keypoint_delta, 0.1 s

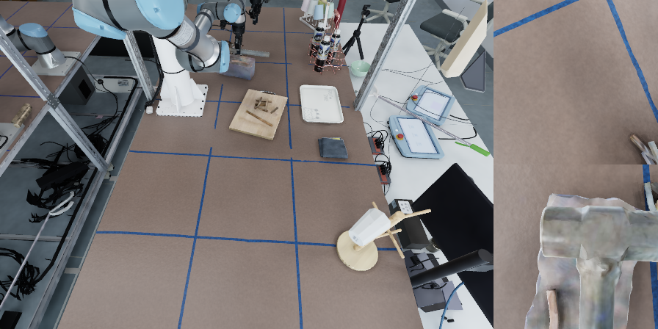R -44 847 1427, -1 100 0, 16 0 99, 26. L 56 785 1652, 0 100 0, -45 0 -89, 21. Camera 990, 0 82 57, 100 0 0

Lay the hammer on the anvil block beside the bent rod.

R501529503505499525496499473 L500500500498500496502500504
